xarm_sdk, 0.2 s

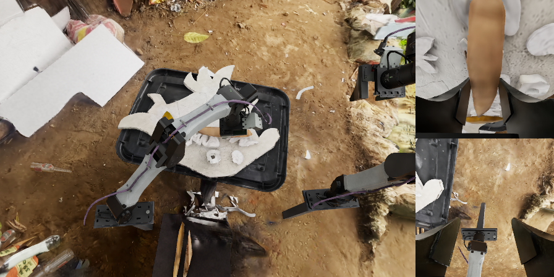R 274 -446 307, 45 1 -89, -1 -100 -2, 87. L 287 -1 79, 0 -21 -98, -99 10 -2, 46. Camera -137 146 910, 43 -8 -90, -8 -100 5
right.set_servo_cartesian([274.4, -446.5, 307.2, -178.6, -26.5, -1.3])
right.set_gripper_position(850)
left.set_servo_cartesian([286.9, -1.5, 79.2, -178.6, -12.0, -96.2])
left.set_gripper_position(450)

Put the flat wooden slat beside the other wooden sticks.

right.set_servo_cartesian([274.3, -446.4, 307.3, -178.5, -26.5, -1.3])
left.set_servo_cartesian([285.7, 0.0, 106.1, -176.6, -14.1, -96.6])
left.set_gripper_position(396)
